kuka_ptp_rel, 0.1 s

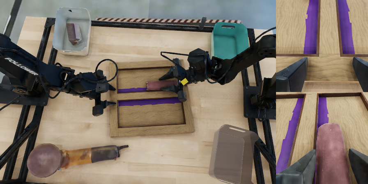R joints -16 105 28 43 -20 -12, 55 -67 39, -10 84 -53, 99 12 -1, 38. L joints -6 85 20 21 -9 -10, -8 134 34, 9 -71 -70, -99 -13 0, 56. Camera -276 25 795, 36 1 -93, 6 -100 1

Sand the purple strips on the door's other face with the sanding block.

R: PTP_REL {A1 -0.03, A2 0.01, A3 0.13, A4 -0.13, A5 -0.02, A6 -0.02}
R: GRIP(0.0)
L: PTP_REL {A1 0.02, A2 0.16, A3 0.02, A4 0.12, A5 0.01, A6 0.02}
L: GRIP(55.6)
